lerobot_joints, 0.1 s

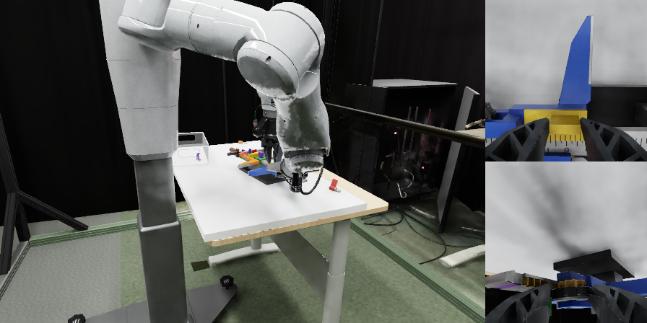R joints -22 -33 -25 -96 -121 5 -17, 381 -72 70, 25 76 -60, -94 34 5, 34. L joints -11 -81 43 -91 -8 -4 -51, 370 12 83, 0 2 -100, -20 98 2, 24. Camera -75 -883 422, 33 89 -32, 94 -35 0
{"right_j1.pos": -22.3, "right_j2.pos": -33.2, "right_j3.pos": -24.9, "right_j4.pos": -96.2, "right_j5.pos": -121.2, "right_j6.pos": 5.4, "right_j7.pos": -17.4, "right_grip.pos": 43, "left_j1.pos": -10.8, "left_j2.pos": -80.8, "left_j3.pos": 43.1, "left_j4.pos": -90.9, "left_j5.pos": -7.7, "left_j6.pos": -3.8, "left_j7.pos": -51.0, "left_grip.pos": 30}

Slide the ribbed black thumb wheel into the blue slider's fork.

{"right_j1.pos": -22.4, "right_j2.pos": -34.0, "right_j3.pos": -24.7, "right_j4.pos": -95.8, "right_j5.pos": -120.6, "right_j6.pos": 5.3, "right_j7.pos": -17.3, "right_grip.pos": 0, "left_j1.pos": -10.8, "left_j2.pos": -80.8, "left_j3.pos": 43.1, "left_j4.pos": -90.9, "left_j5.pos": -7.7, "left_j6.pos": -3.8, "left_j7.pos": -51.0, "left_grip.pos": 0}
